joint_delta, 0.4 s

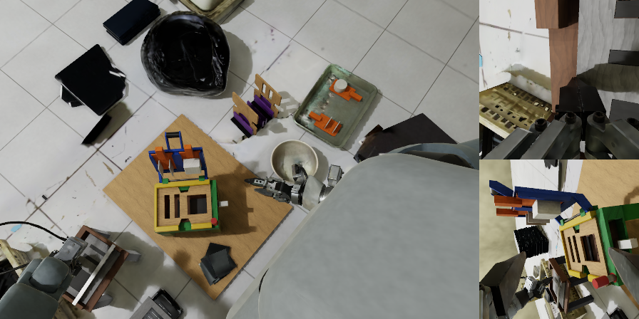R joints -116 34 3 127 113 28 -15, 243 -136 303, 83 38 -40, -37 -17 -91, 78. L joints -28 -44 117 -81 -48 22 7, 525 376 163, 35 7 -94, -92 -19 -35, 0. Camera 123 51 1200, 21 -23 -95, -75 -67 0

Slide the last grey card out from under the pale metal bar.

R500500500500500500500501 L493525509443505522470500
